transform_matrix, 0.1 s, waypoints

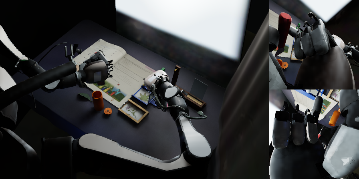R 430 -132 146, -18 12 -98, -61 -79 1, 38, tips 21 100 75, 23 38 82, 9 71 10, 26 66 -2, 39 65 -17. L 388 148 245, 60 41 -69, 61 -79 6, 15, tips 37 -84 74, 36 -38 79, 25 -66 19, 40 -65 2, 52 -63 -12. Camera -208 -462 1119, 51 36 -79, 58 -82 0
right matrix: 0.769 -0.614 -0.177 0.430 -0.602 -0.789 0.123 -0.132 -0.215 0.012 -0.977 0.146; gripper: 0.038; thumb: 0.021 0.100 0.075; index: 0.023 0.038 0.082; middle: 0.009 0.071 0.010; ring: 0.026 0.066 -0.002; little: 0.039 0.065 -0.017
left matrix: 0.514 0.614 0.599 0.388 0.461 -0.787 0.411 0.148 0.723 0.065 -0.688 0.245; gripper: 0.015; thumb: 0.037 -0.084 0.074; index: 0.036 -0.038 0.079; middle: 0.025 -0.066 0.019; ring: 0.040 -0.065 0.002; little: 0.052 -0.063 -0.012

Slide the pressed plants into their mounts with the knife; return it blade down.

right matrix: 0.775 -0.609 -0.169 0.430 -0.597 -0.793 0.120 -0.132 -0.207 0.008 -0.978 0.146; index: 0.023 0.039 0.082
left matrix: 0.518 0.588 0.621 0.373 0.424 -0.807 0.411 0.142 0.743 0.050 -0.667 0.242; gripper: 0.000
